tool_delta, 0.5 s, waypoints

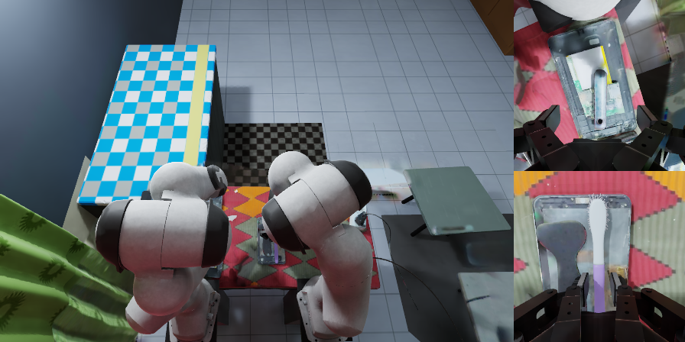R 88 1124 329, 0 100 0, 100 0 1, 26. L -169 1060 295, 0 100 0, -93 0 36, 85. Camera 1156, 1 87 49, 100 -1 0

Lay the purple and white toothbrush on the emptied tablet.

R500501444499500500540 L500500500500500500501
